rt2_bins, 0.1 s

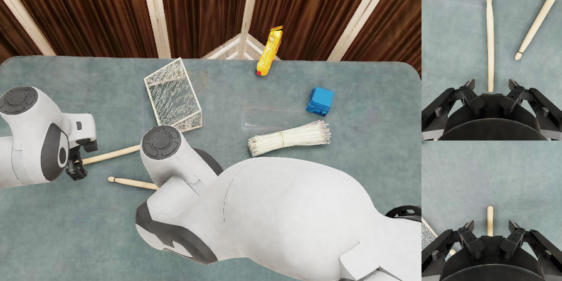R 408 73 39, -1 1 -100, -99 11 1, 85. L 475 344 39, 0 2 -100, -94 -33 -1, 85. Camera 221 -18 852, 38 1 -92, 6 -100 2

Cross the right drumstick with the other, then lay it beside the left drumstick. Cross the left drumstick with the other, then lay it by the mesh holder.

0 128 128 126 128 128 128 0 128 128 126 128 128 128 0
